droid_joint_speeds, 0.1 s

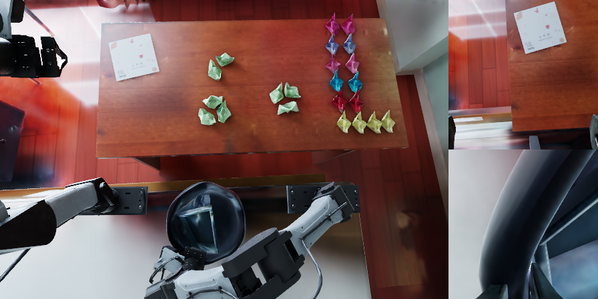R joints 117 145 98 -51 4 43, -178 68 -26, 12 -7 -99, 96 -26 13, 14. L joints 13 76 97 -83 6 12, 274 353 380, 47 0 -88, -1 -100 0, 98. Camera 2 3 867, 18 -3 -98, -1 -100 3

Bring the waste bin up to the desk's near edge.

[-0.16, -0.25, -0.49, 0.23, 0.02, -0.15, 1.00, 0.00, 0.00, 0.00, 0.00, 0.00, 0.00, 0.00]
